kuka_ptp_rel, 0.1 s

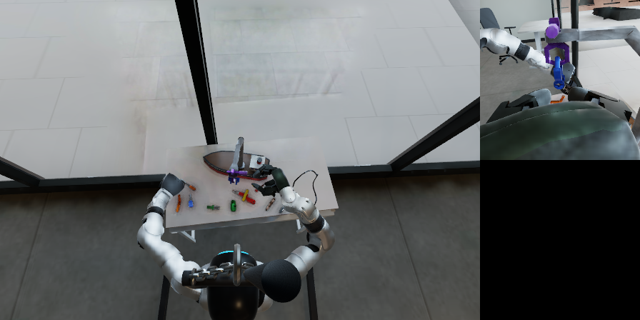R joints -56 -63 9 -20 90 70 -33, 312 -74 310, 10 98 -19, 99 -11 -7, 20, tips -29 72 131, -24 94 129, -57 44 58. L joints -71 61 -112 40 15 -7 32, 363 271 72, 10 23 -97, 70 -70 -10, 18, tips 22 65 120, 22 87 124, 50 34 46. Camera 26 -8 1100, 42 -2 -91, -2 -100 1

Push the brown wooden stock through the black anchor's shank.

R: GRIP(26.3)
L: PTP_REL {A1 -0.07, A2 2.66, A3 1.46, A4 0.21, A5 -2.98, A6 -2.69, A7 0.02}
L: GRIP(0.0)
